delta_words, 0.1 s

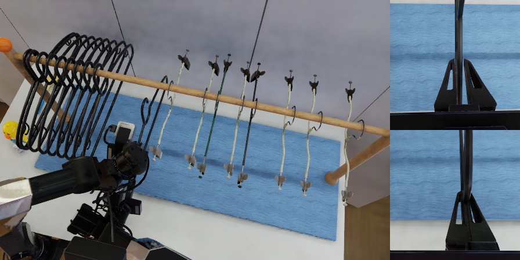R -183 895 242, 22 40 89, 97 0 -24, 4. L -162 813 331, 18 66 73, 97 -1 -23, 14. Camera 982, 0 91 42, 100 0 0

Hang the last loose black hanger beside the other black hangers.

R right 0 close 4 L down 2 away 1 tipaway 0 close 14
